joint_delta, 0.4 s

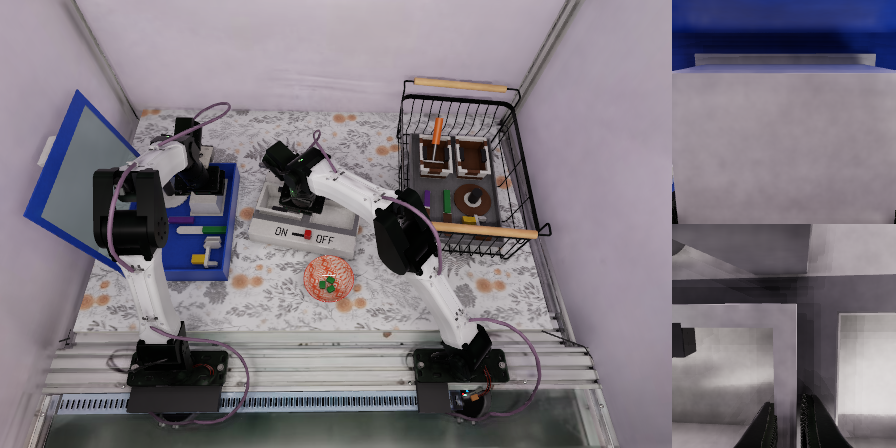R joints 47 139 123 -61 10 57, 384 48 65, 27 3 -96, -21 -97 -9, 8. L joints 0 120 86 -41 0 0, 448 307 42, 26 0 -97, 1 -100 0, 72. Camera -165 8 937, 50 -4 -87, -2 -100 4

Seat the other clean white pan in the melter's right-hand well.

R501498554434499499515 L500500500500500500490
